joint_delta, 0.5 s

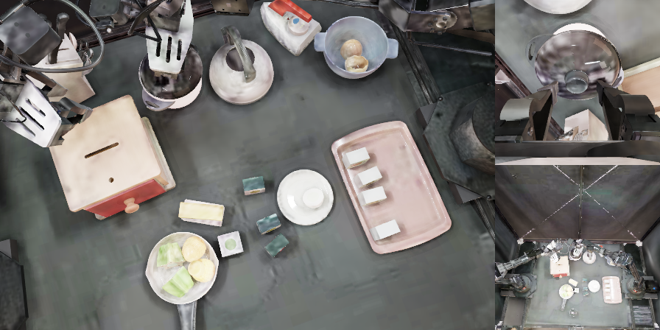R joints -31 34 -23 4 60 -13, 290 29 99, 11 29 -95, -94 34 0, 45. L joints 39 -17 34 -6 41 10, 215 172 182, 28 -46 -84, 85 52 0, 46. Camera -94 -8 709, 25 -6 -97, -30 -95 -2

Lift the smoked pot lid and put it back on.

R495462457504572500501 L500500500500500500501
